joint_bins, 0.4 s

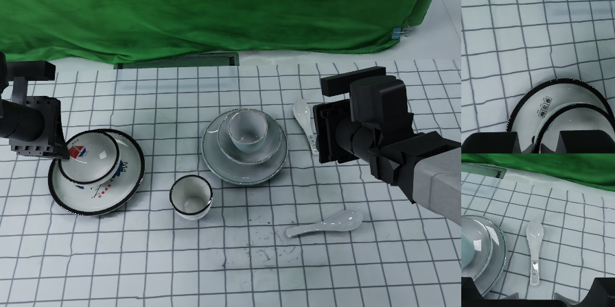R joints 17 99 62 -9 3 3, 414 -176 79, 69 15 -71, 23 -97 2, 45. L joints 10 112 87 -45 15 13, 407 330 64, 36 -20 -91, -13 -98 16, 8. Camera 93 19 676, 45 -1 -89, -2 -100 0

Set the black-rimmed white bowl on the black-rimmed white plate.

128 128 128 128 128 128 160 128 128 129 127 128 129 0
